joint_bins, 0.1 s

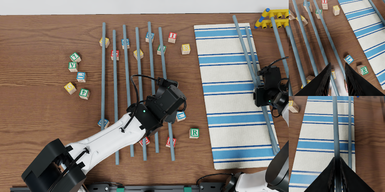R joints -29 94 51 -17 -21 -32, 353 -384 90, 58 7 -81, 13 -99 1, 12. L joints -52 94 62 -23 -13 -28, 291 -44 131, 52 -27 -81, -34 -93 10, 31. Camera 17 31 925, 35 0 -94, -1 -100 0

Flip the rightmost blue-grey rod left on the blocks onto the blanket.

127 131 125 135 128 129 0 126 132 130 127 124 118 80
